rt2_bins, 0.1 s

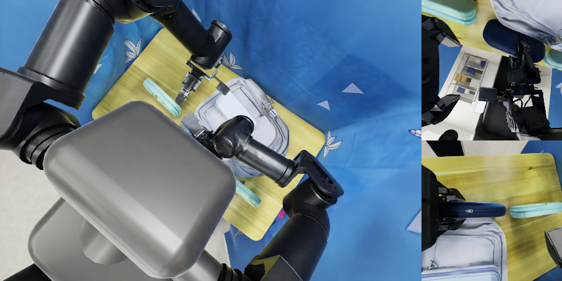R 191 53 85, 1 29 -96, 98 -18 -5, 38. L 229 193 221, -96 -5 -26, -24 -29 93, 106. Camera 138 -40 893, 10 8 -99, 64 -77 0

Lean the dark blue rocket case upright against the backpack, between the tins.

0 128 128 126 128 128 128 183 128 128 128 128 128 128 0
